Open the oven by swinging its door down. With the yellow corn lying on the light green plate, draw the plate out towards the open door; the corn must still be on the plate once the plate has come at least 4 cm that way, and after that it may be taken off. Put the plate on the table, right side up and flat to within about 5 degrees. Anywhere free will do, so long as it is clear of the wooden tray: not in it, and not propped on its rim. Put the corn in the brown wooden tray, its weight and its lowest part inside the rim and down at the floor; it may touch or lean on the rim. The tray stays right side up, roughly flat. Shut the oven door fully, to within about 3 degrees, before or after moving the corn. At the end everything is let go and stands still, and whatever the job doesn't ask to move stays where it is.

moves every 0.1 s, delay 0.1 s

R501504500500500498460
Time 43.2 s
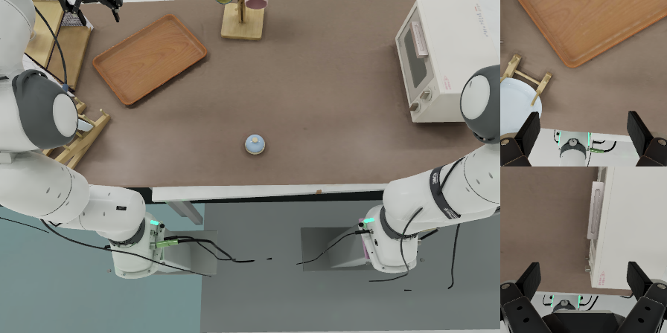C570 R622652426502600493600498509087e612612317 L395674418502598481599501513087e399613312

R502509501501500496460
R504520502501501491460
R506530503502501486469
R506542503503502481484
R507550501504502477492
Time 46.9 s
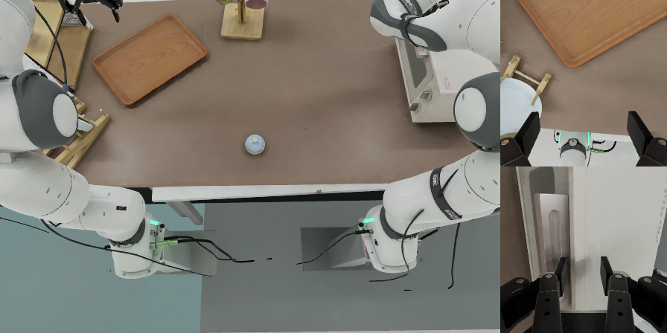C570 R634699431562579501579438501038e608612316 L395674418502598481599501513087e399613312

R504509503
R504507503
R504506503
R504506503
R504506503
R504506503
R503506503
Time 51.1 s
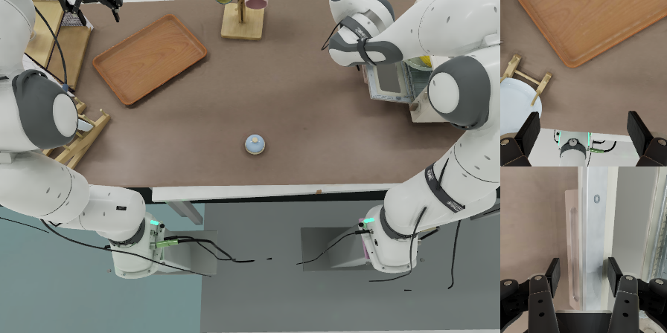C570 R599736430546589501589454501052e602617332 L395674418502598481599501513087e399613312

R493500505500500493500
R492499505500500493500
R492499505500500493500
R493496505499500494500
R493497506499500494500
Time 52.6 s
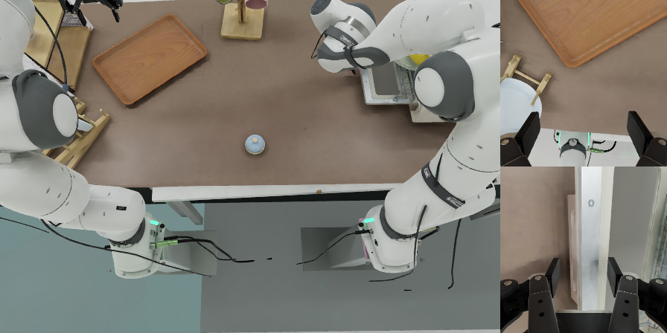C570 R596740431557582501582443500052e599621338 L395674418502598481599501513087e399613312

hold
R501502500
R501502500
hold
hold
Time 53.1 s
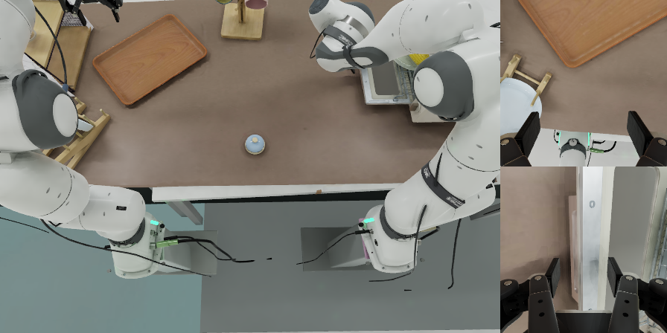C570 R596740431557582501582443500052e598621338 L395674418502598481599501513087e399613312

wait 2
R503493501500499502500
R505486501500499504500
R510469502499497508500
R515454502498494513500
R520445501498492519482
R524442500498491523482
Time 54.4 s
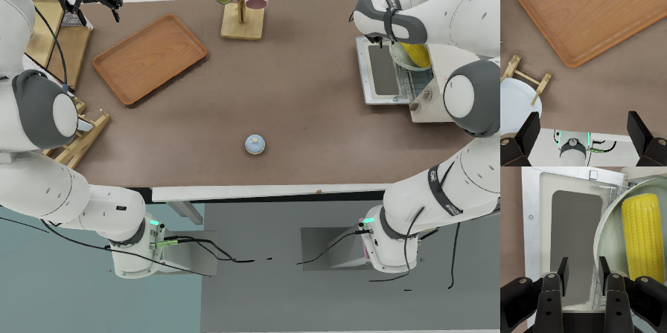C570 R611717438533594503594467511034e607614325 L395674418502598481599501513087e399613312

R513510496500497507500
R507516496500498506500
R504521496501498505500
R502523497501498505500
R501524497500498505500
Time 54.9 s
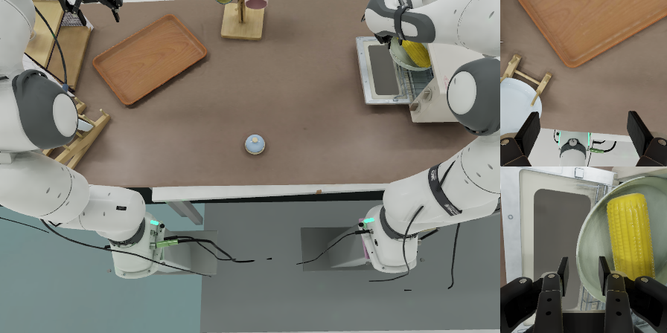C570 R617720438529596503595470513034e609614325 L395674418502598481599501513087e399613312

R501520497500498504500
R501515497500498504500
R500509498501498504500
R500505497501498504500
R499502497501498504500
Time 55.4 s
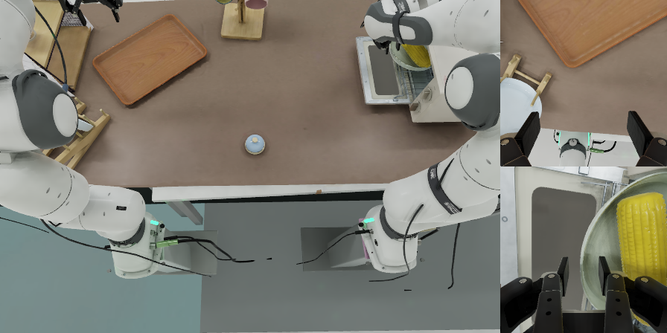C570 R617725438528596503595471513034e609615327 L395674418502598481599501513087e399613312

R499502496501498503500
R499502496501498503466
R499502496501498503466
R499501496501499503468
R499500495500500503484
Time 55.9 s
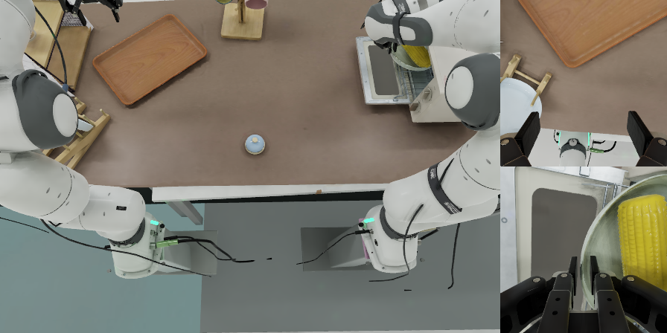C570 R618726438528596504595472514010e609615327 L395674418502598481599501513087e399613312

R499498496
R498498496
R498499497
R498500498
hold
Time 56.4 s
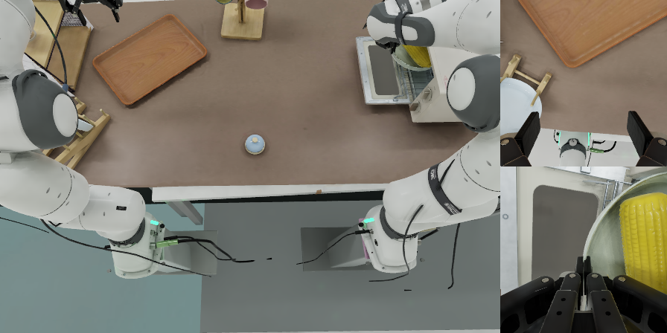C570 R618726438526597504596474514004e609615326 L395674418502598481599501513087e399613312

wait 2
R499498500
R499496500
R496492500
R493488500
R483486500
R476486500
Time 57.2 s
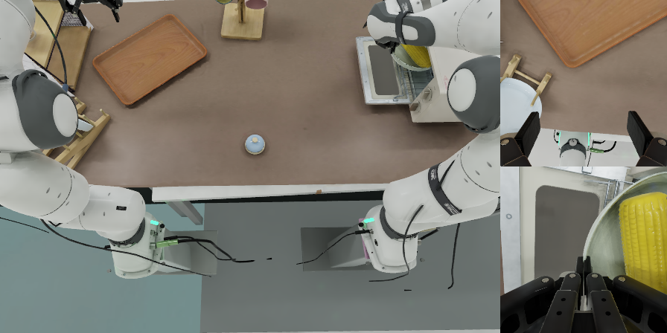C570 R617725437525597504596475513004e609614325 L395674418502598481599501513087e399613312

R476487501
R477489503
R481490504
R484491505
R486491505
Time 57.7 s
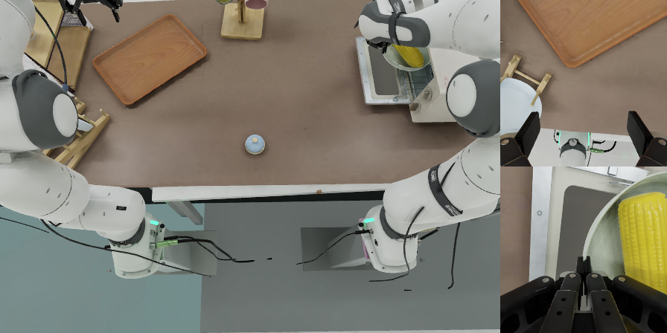C570 R609723436524597504596476516003e608614324 L395674418502598481599501513087e399613312

R488491506500502498497
R491491506500502498497
R491491506500502498497
R491491506500503498497
R490491506500503498497
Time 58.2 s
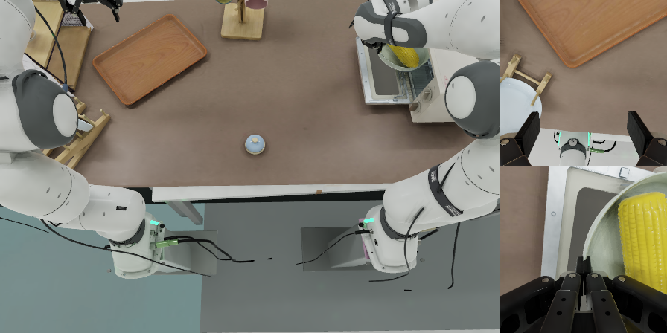C570 R605723436523597504596476517003e607614324 L395674418502598481599501513087e399613312

R492492506500503498497
R495492506500503498497
R497493507500503498497
R499493507500503498497
R499493507500503498497
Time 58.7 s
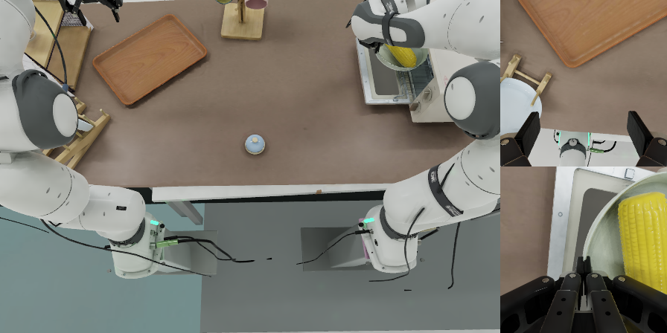C570 R603723436523597504596476516003e607614324 L395674418502598481599501513087e399613312

R499493507500503498497
R499494507
R499497506
R500501505
R501503503
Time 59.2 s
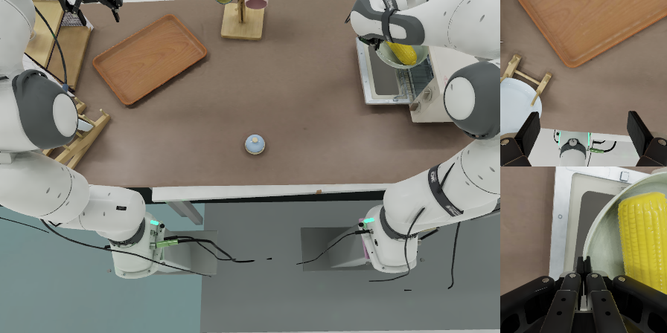C570 R602720437524597504596476514003e607614324 L395674418502598481599501513087e399613312

R502504502
R503502501
R503500501
R503498500
R502498500
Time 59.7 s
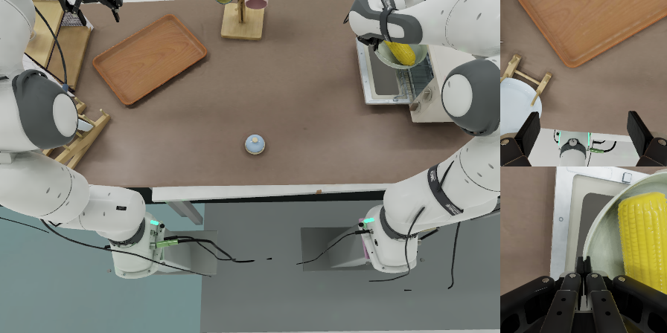C570 R602721437525597503596475514003e607615326 L395674418502598481599501513087e399613312

R502498500
R501498499
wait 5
R494499499
R488499499
R472500499
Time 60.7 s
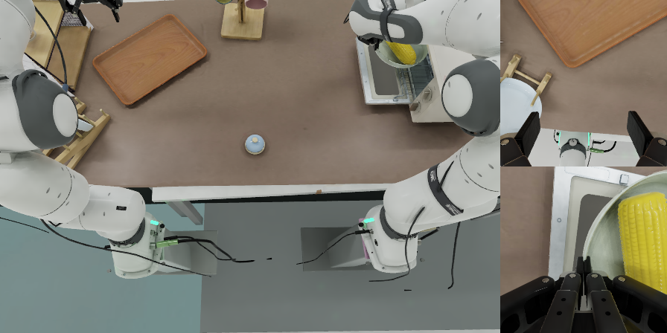C570 R602721438525597503596475514003e606615325 L395674418502598481599501513087e399613312

R458500499
R442501497
R432503496
R427507494
R425511493
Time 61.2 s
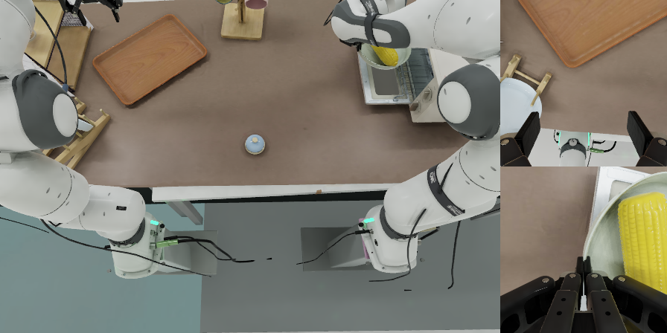C570 R584720435525597505596474514003e603615325 L395674418502598481599501513087e399613312

R426515491
R427517490
R427517489
R427517489
R427516488
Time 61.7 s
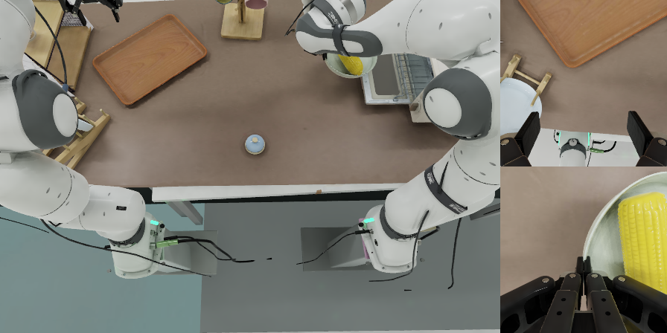C570 R556723429525597505596475514003e597617329 L395674418502598481599501513087e399613312

R427516488
R426517488
R426517489
R425517489
R424518489
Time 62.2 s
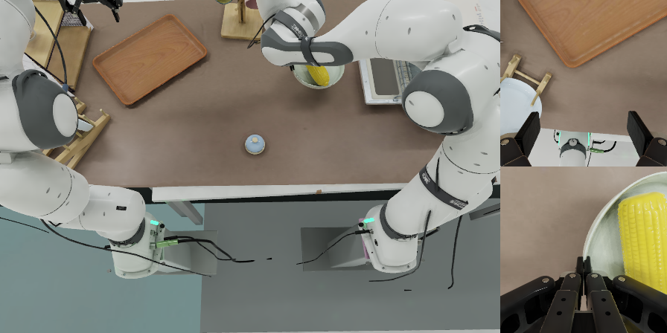C570 R529726421525597505596475514003e588622334 L395674418502598481599501513087e399613312

R424518489
R424519489
R428522490
R431524491
R436529492
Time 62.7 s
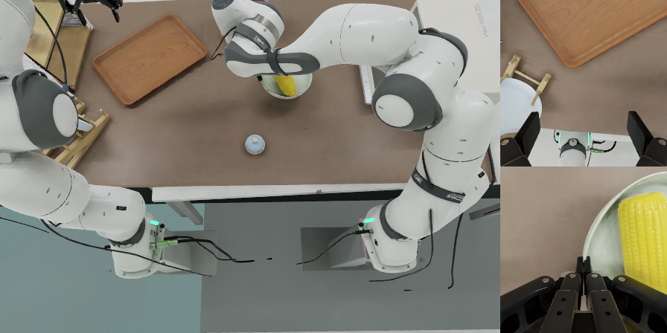C570 R502730414525597506596475514003e576630340 L395674418502598481599501513087e399613312

R440532493
R448534494
R455534495
R467531498
R476528499
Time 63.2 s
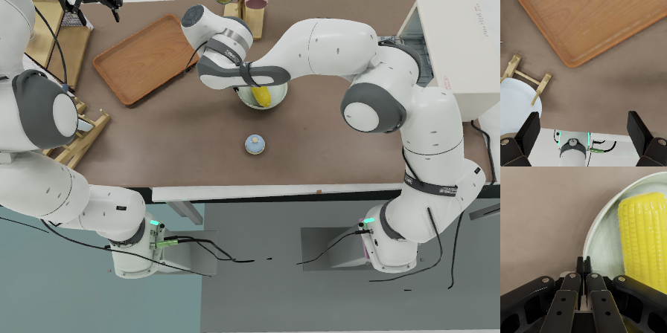C570 R483739409525597505596475514003e565642344 L395674418502598481599501513087e399613312

R486521501
R492516502
R496511501
R496510501
R497510500
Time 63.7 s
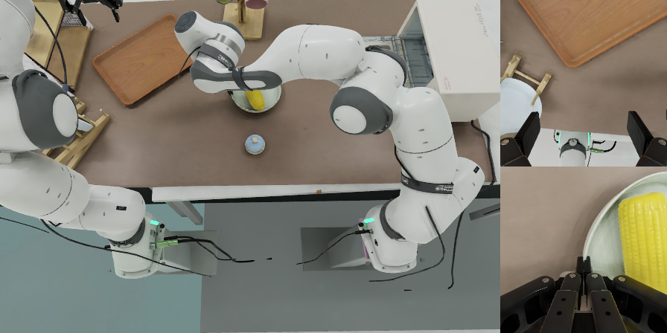C570 R479743409525597505596475513003e561647346 L395674418502598481599501513087e399613312

R497511500
R497511499499499499521
R497511499499499499521
R497510499499499499520
R498508500499499499508
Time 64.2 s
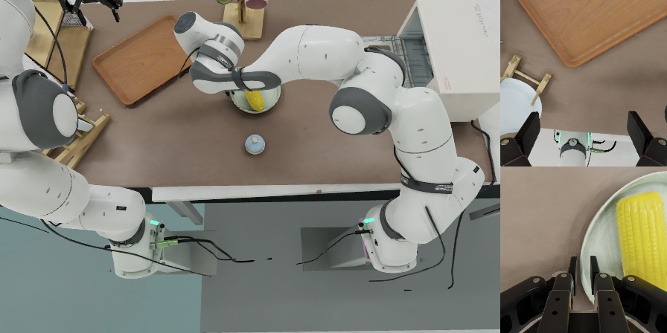C570 R478744409525597504596475513020e560648346 L395674418502598481599501513087e399613312

R500505501
hold
R501498501
R501497500
R501497500
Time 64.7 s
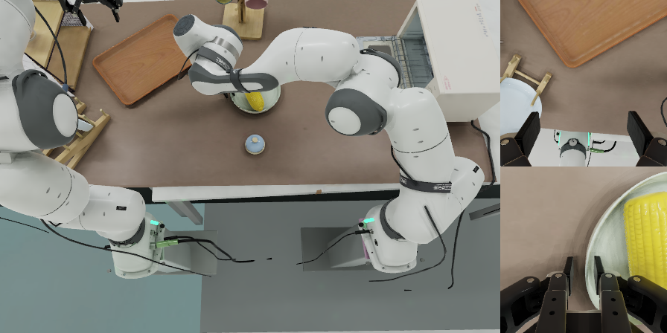C570 R478746409526597504596474513024e559650347 L395674418502598481599501513087e399613312

R501498499
R502499499
R501495499
R499490499
R497476499
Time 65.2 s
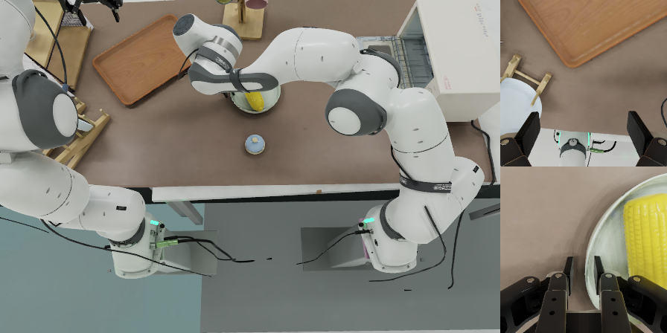C570 R478745410526597504595474514024e559650346 L395674418502598481599501513087e399613312

R496464498
R499450498
R503441498
R519445499499502499514 L505503499500499499494
R532453499499503497514 L511506498501499499494
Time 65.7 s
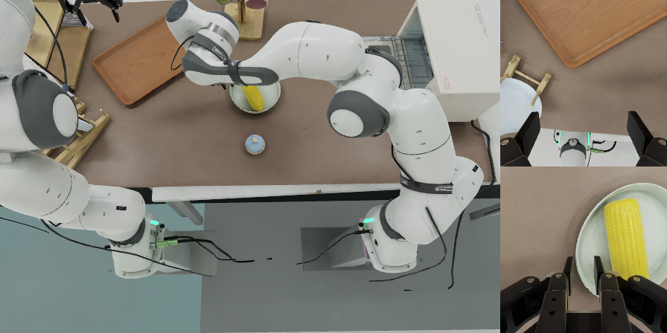C570 R478731410527596506595472514025e560647344 L395674418502598481599501513087e399613312

R551469500498504495513 L524514496501497497495
R565483500498504494500 L538522494502495496500
R576492498498504493500 L553530490504493494500
R582496495498504492500 L563535485505492493500
R583496489499504493500 L568537481505491492500
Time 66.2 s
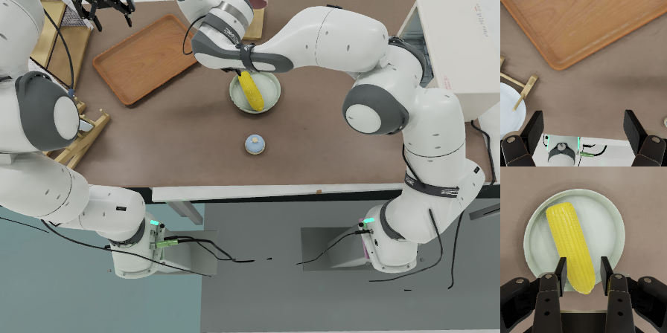C570 R495720414535593505593464510038e567638342 L404681418505598483599497517081e400612311

R582496485499503493500 L569537477505491491500
R582497481500503494500 L568536477506491491500
R582498479501502495500 L567536477506490491500
R582499479501502496500 L566536477506490491500
R582500479502501496500 L566536478505490492500
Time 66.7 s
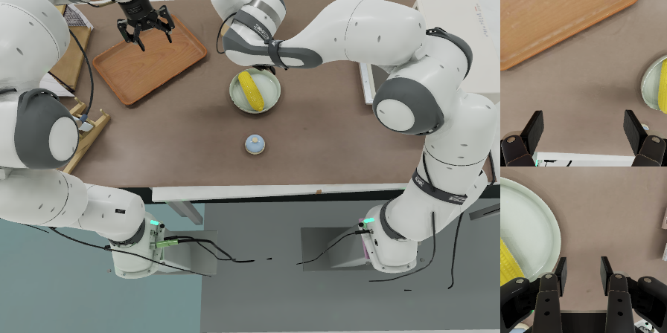C570 R524717413545589501589455506038e579627336 L430695415516598489596487525081e402611305

R583500479502501495500 L565536478505490492500
R582500479502501495500 L565535479505490492500
R581500479502501495500 L564535480505490491500
R580500480502501496500 L563535481505490491500
R577501481502501496500 L557531483504490492500
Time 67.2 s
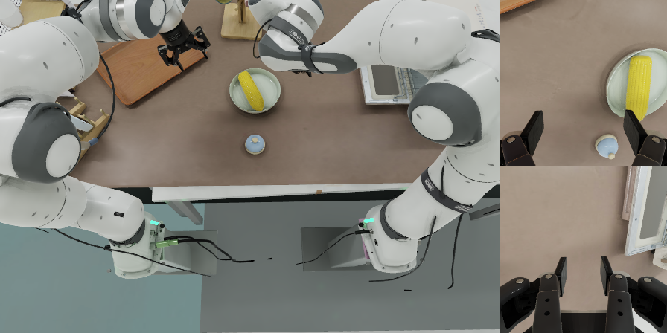C570 R552716409553585499585447503038e590618326 L456710411526596497591476533081e404611303

R574501482502500496500 L551529485503491493500
R558502484502500498500 L539522490502493495500
R544502486502499499500 L529517494502494496500
R526503489 L517510497501496497500
R514503491 L510505498500496497500
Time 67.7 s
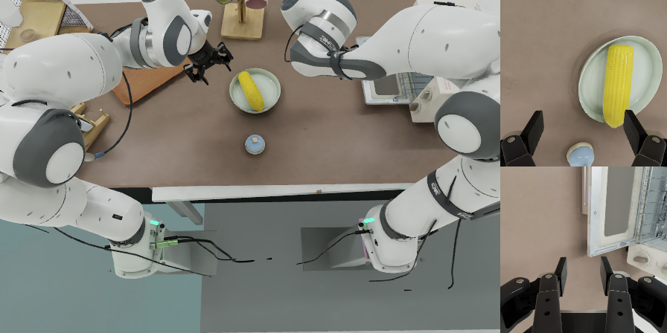C570 R575715406558581498582442501038e598613318 L472719406532595503587469538081e406611304

R507503494 L505501499500497498500
R504504495 L504500499500497498500
R504503496 L504500499
R504503496 L504500499
R504502496 L503500498
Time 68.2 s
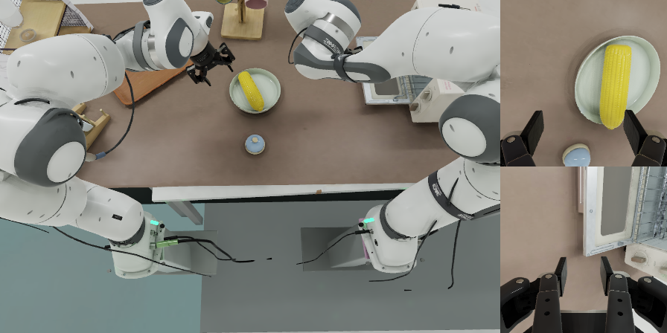C570 R576715405558582499582442501038e599613316 L473720407533594504586468540081e407612304

R504501497 L502500498
R502499498
hold
hold
R498501501
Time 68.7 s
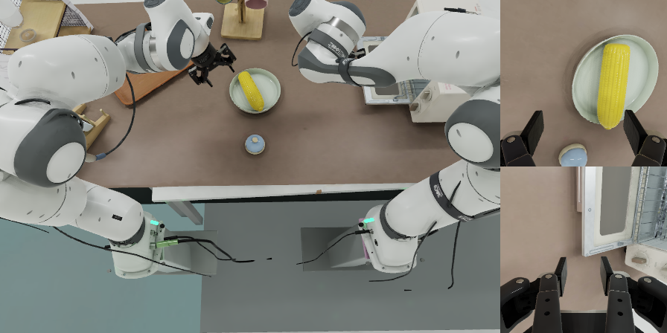C570 R578716404557582501582443501038e601612313 L474720406534594504585467541081e407612304

R498501501
R499501501
R499501502
R499501502
R499501502
R499501501
R503509501500501497500 L505501500500501502500
R506516501500501495500 L511504500500501504500
R513529501500501491500 L521509502499502508500
R517540500500502488500 L530514505499502512500
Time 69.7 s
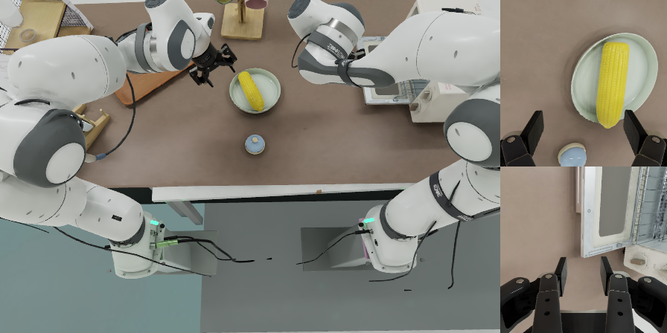C570 R579717404559581501581441502038e600612315 L475720405533594504585468541081e407612305

R518545499501502487500 L535517509499502514500
R521546499501502485500 L542523513498503515500
R523544500501502484500 L545527515497503516500
R522537500501502486500 L540527515497503514500
R525530499502502486500 L537533516497502512500
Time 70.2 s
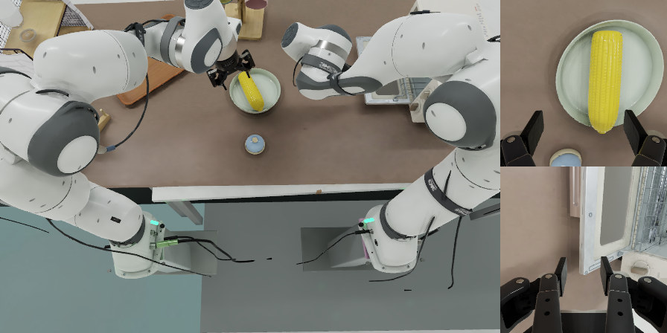C570 R587732405572569501569428503038e595616324 L487725405518598504590482539081e412614312

R531522499502502486500 L532538516497502511500
R534513498502502488500 L522541514497501509500
R534508498502503492500 L515542513498501506500
R530499498502503496500 L508538512498501504500
R526493498502502499500 L504533512
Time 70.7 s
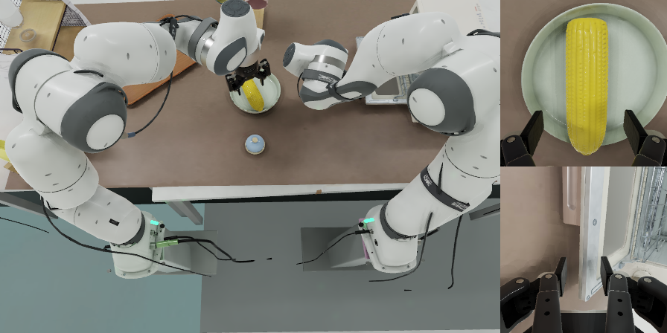C570 R597740405581559501559419503038e593619332 L496737406509600501592491538081e420619324

R519480498503502505492 L503524512
R515469497503501510492 L503517512
R515456496502500516493 L502511512
R519447492502501520500 L502508512
R517457489501502517500 L502507512
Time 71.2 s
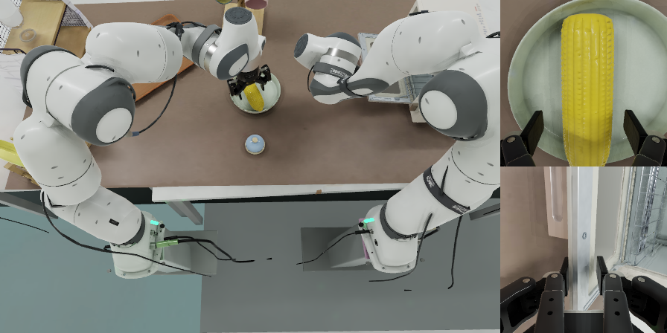C570 R602734407576564501564424502030e597616326 L497743406509600499592492538081e422621328

R520459487501502519490 L502507512
R521463486501502520490 L502507512
R516475487500502517490 L502507511
R521474488500502519500 L502507510501500502460
R524475488500502521500 L502506507500500501460
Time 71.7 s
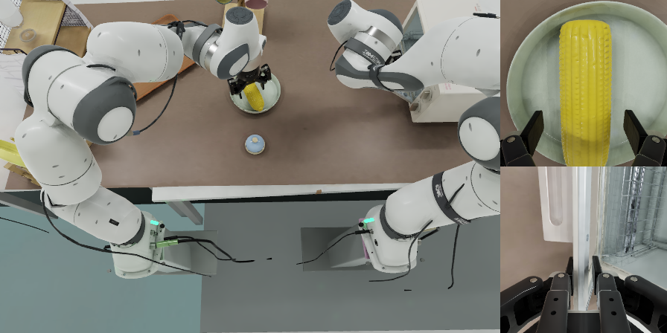C570 R609719407562578502578438502020e607611308 L497743408508600501592493537080e422622329

R519481488500502517500 L501503504500500500460
R524480489500502518500 L500501502500500500460
R527481488500502519500 L498498500500500500460
R518488490500501516500 L497499499500500500460
R520489491501501515500 L497499498500500500460
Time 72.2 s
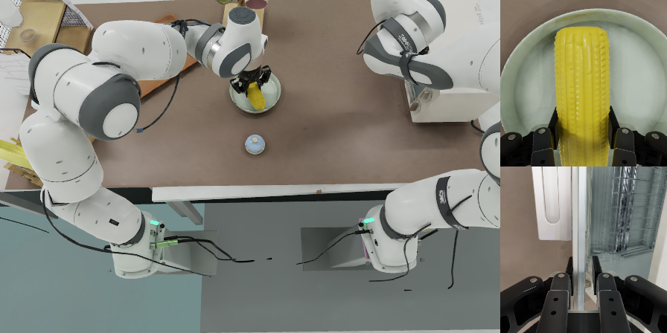C570 R620711407547588500588453502020e613610298 L498745409507600501592493538046e423623331

R518492491501501514500 L497499498500500500460
R511493491501501512500 L497493498
R506492492501501510500 L497487498
R495485492501501508500 L497472498
R487479493500501506500 L498457498
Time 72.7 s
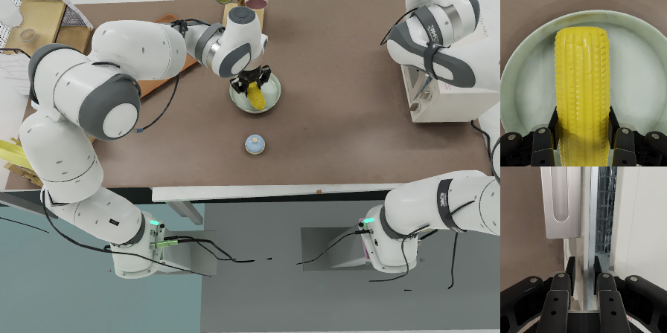C570 R628707407539592501592461502020e616610292 L498745410507600501592493538047e423623330

R481466493500501505500 L498444496
R475454494499502505500 L498438494
R470452494499501505540 L498449492
R470456495499501505540 L499465491
R474465494499501505540 L501479490
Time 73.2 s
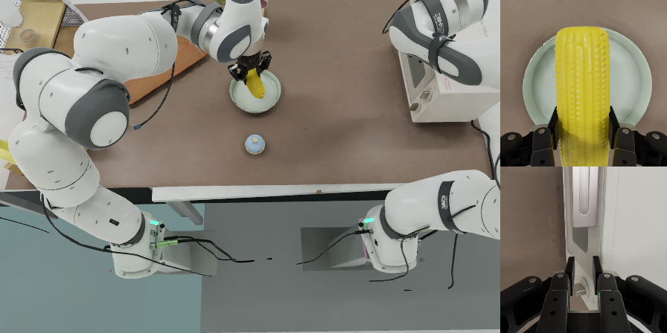C570 R624695406538593502593462501028e616611289 L497728412506600503592494538047e420620325

R479473494498501505540 L502488490497500499490
R482479494498501505540 L502491490497500498490
R484484494498501504528 L503491491497500498490
R485487494498501504515 L503491491497500498490
R485489494498501504500 L503491491497500498490
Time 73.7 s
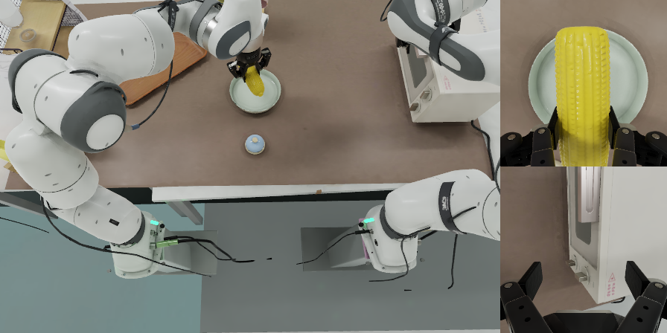C570 R620686406538593502593462501086e616611288 L497725411505600504592494538047e419619324

R485489494498501505500 L502492491497500498490
R485489494498501505500 L502492490497500498490
R485488494498501505500 L502493490497500498490
R486490494498501505500 L501493492
R487493493498501505500 L500494495
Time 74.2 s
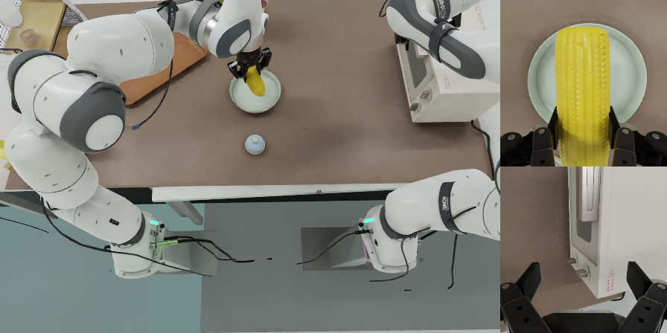C570 R618683406538593502593462501087e616611288 L497724410506600502592493539047e419619323

R488495493498501504500 L499497497
R489497493498501504500
R490497493498501504500 L499502499
R490497494498501504500 L499503499
R492497495499501504500 L500503499
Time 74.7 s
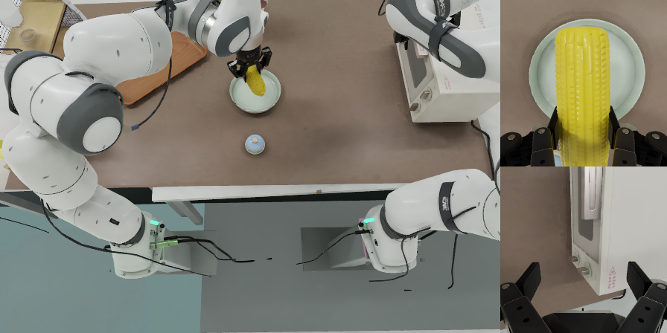C570 R617682406537593502593463501087e616611288 L497723409507600501592493538047e419618322

R495498497499501503500 L500503499
R498499498 L500502500
hold
hold
hold
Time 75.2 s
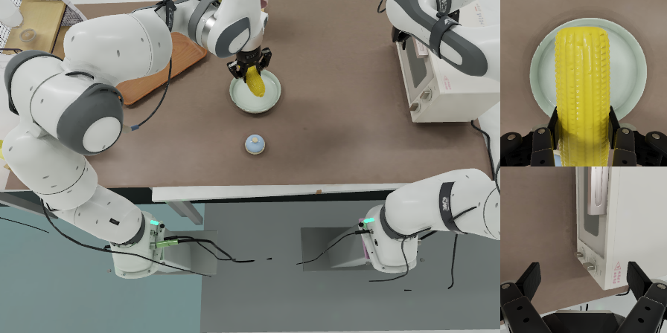C570 R615681405534594500594466500087e616611288 L497723409507600501592493538047e419618322

hold
hold
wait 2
L495501504
L490501507
L478502515500500501490
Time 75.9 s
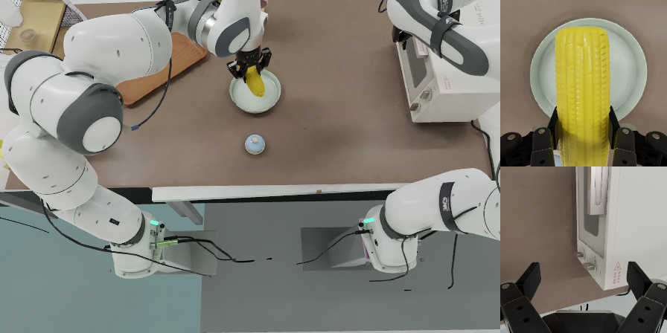C570 R615682405534594500594466500087e616611288 L497723409507600501592493538047e418618323

L467502522
L453502531
L444502536500500502490
L438501538
L437501537
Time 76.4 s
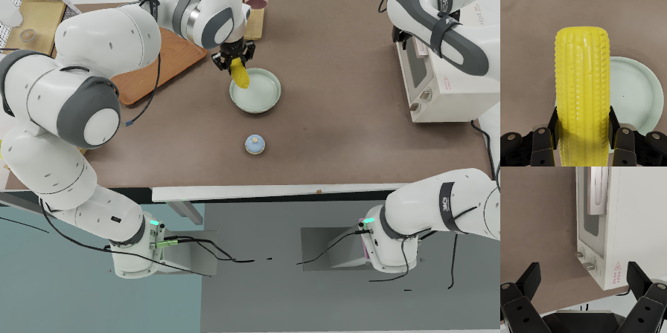C570 R615682405534594500594466500087e616611288 L482724419506600501593494538047e416618324

L438501536499500502490
L439502536
L440502537498500502490
L441502539498500502490
L442502541498500502490
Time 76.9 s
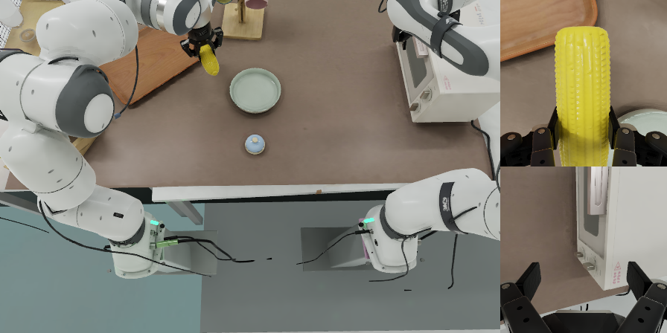C570 R615682405534594500594466500087e616611288 L456725432504600502593496538047e411619327

L443503544498500502490
L444505545498500503490
L445507545498501503490
L449513543498501502490
L453518540498501502490
